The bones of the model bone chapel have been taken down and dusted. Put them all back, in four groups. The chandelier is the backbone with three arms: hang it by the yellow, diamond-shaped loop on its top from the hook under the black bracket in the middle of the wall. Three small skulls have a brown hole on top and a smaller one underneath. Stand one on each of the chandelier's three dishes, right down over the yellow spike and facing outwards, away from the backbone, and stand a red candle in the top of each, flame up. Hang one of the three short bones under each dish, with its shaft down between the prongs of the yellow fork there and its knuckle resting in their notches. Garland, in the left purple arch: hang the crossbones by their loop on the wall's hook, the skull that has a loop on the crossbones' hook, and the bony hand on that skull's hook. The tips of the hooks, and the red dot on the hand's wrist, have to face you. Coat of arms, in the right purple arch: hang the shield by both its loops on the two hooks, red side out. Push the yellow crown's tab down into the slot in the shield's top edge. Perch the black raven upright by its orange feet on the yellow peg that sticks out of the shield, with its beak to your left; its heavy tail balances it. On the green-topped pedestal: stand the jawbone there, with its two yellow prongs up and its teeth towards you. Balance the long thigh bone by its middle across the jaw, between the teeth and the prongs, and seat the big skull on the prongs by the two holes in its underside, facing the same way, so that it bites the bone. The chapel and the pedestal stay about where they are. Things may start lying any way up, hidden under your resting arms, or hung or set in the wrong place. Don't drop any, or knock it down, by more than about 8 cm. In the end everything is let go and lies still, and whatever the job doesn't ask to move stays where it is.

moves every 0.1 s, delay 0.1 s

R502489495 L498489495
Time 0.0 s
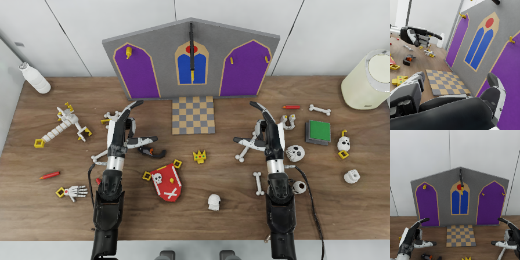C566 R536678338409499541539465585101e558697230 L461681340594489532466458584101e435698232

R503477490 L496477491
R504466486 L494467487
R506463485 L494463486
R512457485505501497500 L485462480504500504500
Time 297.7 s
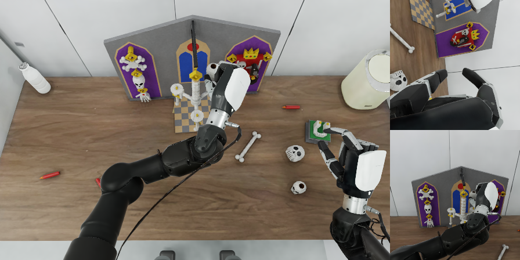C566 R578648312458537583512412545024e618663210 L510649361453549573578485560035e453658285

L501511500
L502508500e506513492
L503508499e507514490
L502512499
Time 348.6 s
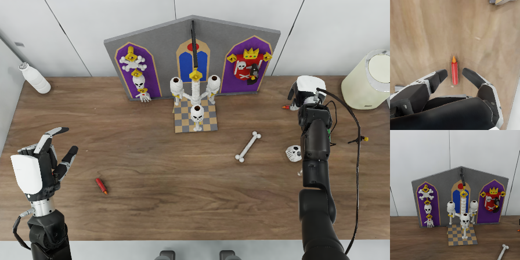C566 R582702368501600501505499600023e574669273 L418653312559531575490411545050e416695208

R500514498
R500512498
R500511498
R500511497
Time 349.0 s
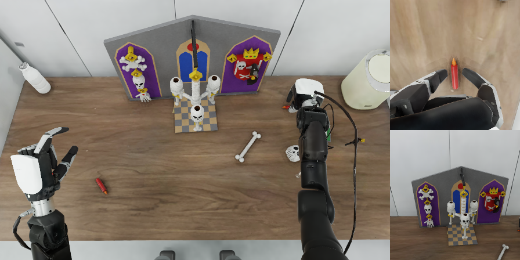C566 R582705368500600501506499600023e573670273 L418653312559531575490411545050e416695208

R500512497
R500510498
R499508498
R500504498
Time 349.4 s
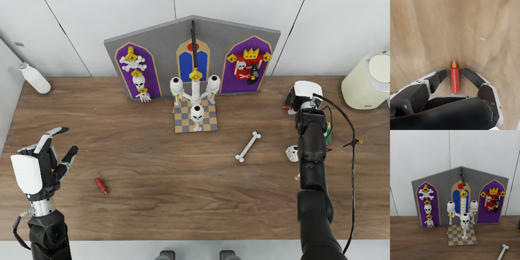C566 R583708368500600501506499600023e573670272 L418653312559531575490411545050e416695208

R499503498
R500502498
R500502499
R500502499
R500502499
R500502499
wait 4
R500501499500500500477
R500501499500500500477
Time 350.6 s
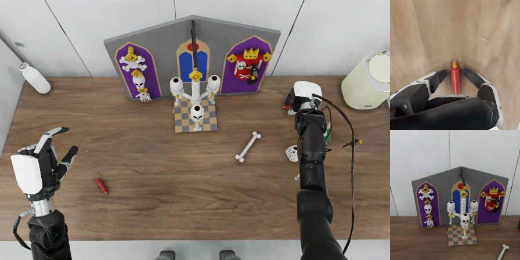C566 R582709368501600500505500600010e573670272 L418653312559531575490411545050e416695208

R500500500500500500495
R500499501500500501495
R500499500500500501495
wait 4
R500484501
R500469502
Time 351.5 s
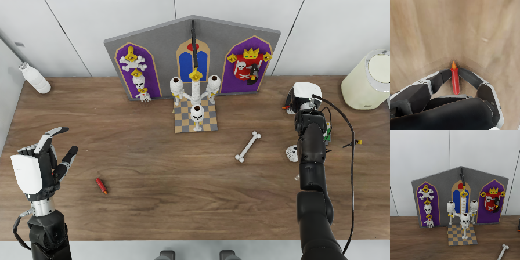C566 R582709367501600498505502600010e574670272 L418653312559531575490411545050e416695208

R507463504504496494495
R514462507509491488495
R512469505509487486495
R507476502508485487495
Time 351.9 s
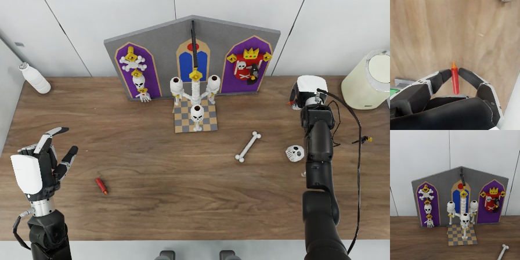C566 R585697368511599505495496600009e578669271 L418653312559531575490411545050e416695208

R496481498507482492495
R487480497507481496495
R479478496507481500495
R473477495506481504495
